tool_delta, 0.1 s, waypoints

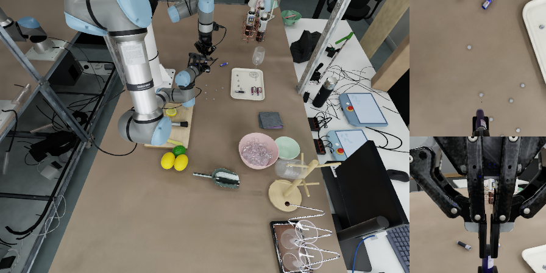R 4 837 1119, 39 34 85, 91 0 -42, 12. L 4 790 1121, 0 100 1, 91 1 -42, 7. Camera 1011, 0 82 57, 100 0 0

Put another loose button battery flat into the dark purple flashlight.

R499500500500500500488 L500500500500499500510
